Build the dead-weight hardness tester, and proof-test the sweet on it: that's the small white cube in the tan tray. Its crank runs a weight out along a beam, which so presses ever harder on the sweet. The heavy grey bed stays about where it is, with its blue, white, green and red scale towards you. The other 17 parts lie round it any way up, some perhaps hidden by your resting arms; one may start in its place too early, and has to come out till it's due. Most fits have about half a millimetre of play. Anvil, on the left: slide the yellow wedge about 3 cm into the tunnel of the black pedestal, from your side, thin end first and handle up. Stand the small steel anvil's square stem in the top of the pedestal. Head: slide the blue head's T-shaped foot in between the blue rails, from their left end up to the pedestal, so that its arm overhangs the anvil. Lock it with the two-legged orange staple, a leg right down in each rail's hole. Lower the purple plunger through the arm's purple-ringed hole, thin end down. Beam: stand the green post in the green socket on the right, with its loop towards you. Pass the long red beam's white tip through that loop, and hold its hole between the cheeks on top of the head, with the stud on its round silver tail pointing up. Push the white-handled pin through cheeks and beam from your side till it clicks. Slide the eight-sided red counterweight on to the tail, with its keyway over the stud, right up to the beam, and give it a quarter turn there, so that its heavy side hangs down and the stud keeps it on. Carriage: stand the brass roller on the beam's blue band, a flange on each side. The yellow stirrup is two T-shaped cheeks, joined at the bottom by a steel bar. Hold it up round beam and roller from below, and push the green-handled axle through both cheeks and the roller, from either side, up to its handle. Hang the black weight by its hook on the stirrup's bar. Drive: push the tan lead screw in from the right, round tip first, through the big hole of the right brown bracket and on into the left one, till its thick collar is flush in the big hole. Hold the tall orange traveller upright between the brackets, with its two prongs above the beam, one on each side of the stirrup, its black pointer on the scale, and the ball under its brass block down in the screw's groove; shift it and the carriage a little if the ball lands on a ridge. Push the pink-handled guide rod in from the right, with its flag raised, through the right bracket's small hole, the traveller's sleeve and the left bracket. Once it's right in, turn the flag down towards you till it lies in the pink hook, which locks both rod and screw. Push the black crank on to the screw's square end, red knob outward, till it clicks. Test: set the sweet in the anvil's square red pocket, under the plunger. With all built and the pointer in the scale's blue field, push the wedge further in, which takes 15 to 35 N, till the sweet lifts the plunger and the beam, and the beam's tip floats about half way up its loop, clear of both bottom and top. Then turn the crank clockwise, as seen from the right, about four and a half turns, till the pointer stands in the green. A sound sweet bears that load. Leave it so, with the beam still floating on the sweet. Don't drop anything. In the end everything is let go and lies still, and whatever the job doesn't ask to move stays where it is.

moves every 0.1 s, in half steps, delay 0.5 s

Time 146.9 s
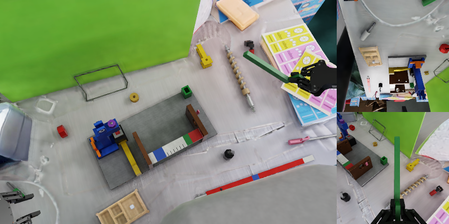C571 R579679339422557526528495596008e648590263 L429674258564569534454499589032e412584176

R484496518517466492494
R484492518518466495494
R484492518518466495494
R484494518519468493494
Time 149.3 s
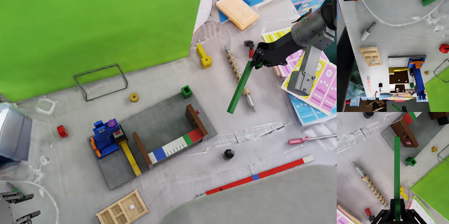C571 R556680347457590504411456514008e636600289 L429674258564569534454499589032e412584176

R466500494533486495494
R469502493533488495494
R471502493534490498494
R471504493536490498494
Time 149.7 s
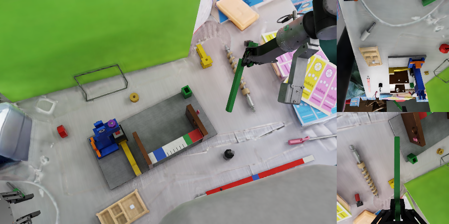C571 R550679349464591519407465491008e636600290 L429674258564569534454499589032e412584176

R471506491536490498494
R468506488534490500494
R466506488534490500494
R466506488534490498494
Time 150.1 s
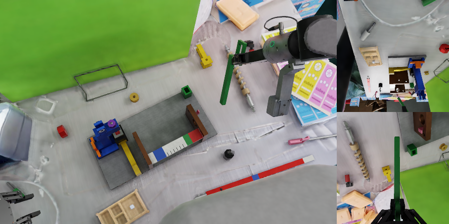C571 R544679350464585540407473474008e636601289 L429674258564569534454499589032e412584176

R449508481532492497494
R435506474530492498494
R445506475519492499494
R456510479511494499494
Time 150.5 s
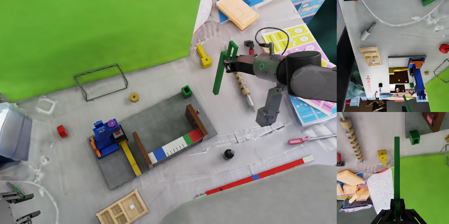C571 R539679351462570560409484462008e634604290 L429674258564569534454499589032e412584176

R458506486513496500494
R458506486510496501494
R469508486508498500494
R476504491508498500494
